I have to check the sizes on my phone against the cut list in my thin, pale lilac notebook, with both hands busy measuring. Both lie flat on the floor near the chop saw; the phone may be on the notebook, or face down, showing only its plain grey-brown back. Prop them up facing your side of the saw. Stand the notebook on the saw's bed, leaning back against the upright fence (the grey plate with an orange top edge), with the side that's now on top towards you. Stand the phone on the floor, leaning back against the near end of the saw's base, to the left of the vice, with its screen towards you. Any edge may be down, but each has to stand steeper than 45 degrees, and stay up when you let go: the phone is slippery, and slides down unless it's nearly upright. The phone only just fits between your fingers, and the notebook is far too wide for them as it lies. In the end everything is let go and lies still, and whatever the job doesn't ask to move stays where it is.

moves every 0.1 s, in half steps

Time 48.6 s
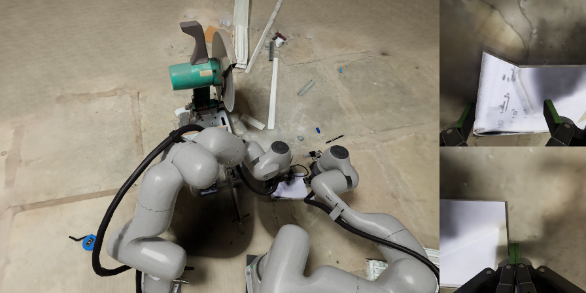C561 R623809368500600500597500524000e638712253 L583809363519597487595486529091e482678337

R497504499 L518474501475500489500
R497504499 L517474499475504489500
R497504499 L519472498477506488500
R497504499 L520472496477510488500
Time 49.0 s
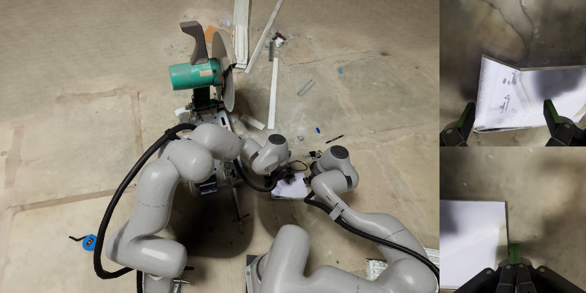C561 R623809368500600500597500524000e638712253 L583808363521595476595487530091e478681341

R497504499 L520472496476512486500
R497504499 L521470493481518487500
R497504499 L522470490484524489500
R497504499 L522468490488528488500
